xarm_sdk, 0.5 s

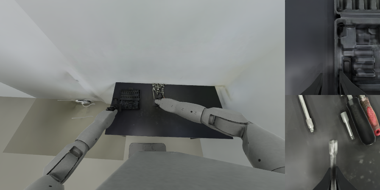R 538 -88 65, 34 -8 -94, -21 -98 1, 7. L 520 326 28, 53 1 -85, 0 -100 -2, 23. Base. Head 0 63. Camera 162 57 976, 46 1 -89, 1 -100 -1
right.set_servo_cartesian([538.1, -88.0, 65.3, 179.6, -20.2, -12.2])
right.set_gripper_position(65)
left.set_servo_cartesian([520.5, 325.7, 27.6, -178.9, -31.7, -0.6])
left.set_gripper_position(213)
base.move(0.0, 0.0, 0.0)
head.move(0.0, 62.6)

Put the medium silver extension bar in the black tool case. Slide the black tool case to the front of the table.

right.set_servo_cartesian([537.9, -88.1, 65.2, 179.6, -20.2, -12.2])
right.set_gripper_position(0)
left.set_servo_cartesian([522.5, 322.5, 23.7, -180.0, -32.1, -0.3])
left.set_gripper_position(219)
base.move(-0.1, -0.2, 0.0)
